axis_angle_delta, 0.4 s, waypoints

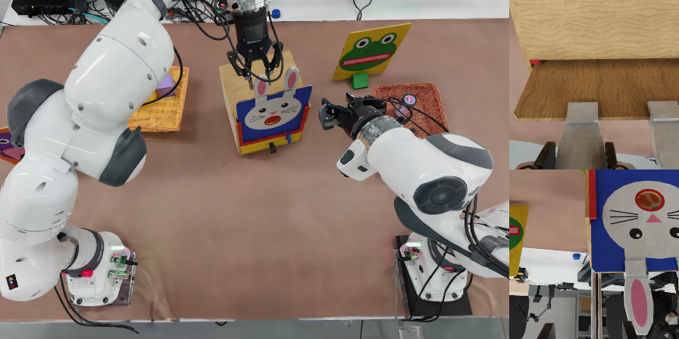R 299 -166 435, 82 21 -54, -25 97 -2, 53. L 389 8 384, -48 -13 -87, 24 -97 1, 39. Camera -98 23 1034, 35 0 -94, -1 -100 -1

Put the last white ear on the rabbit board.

right position: 0.0 0.0 0.0; rotation: 0.60 0.79 -0.13 0.1; gripper: 5.4
left position: -0.1 0.0 -0.5; rotation: 0.46 0.76 0.47 0.1; gripper: 5.6
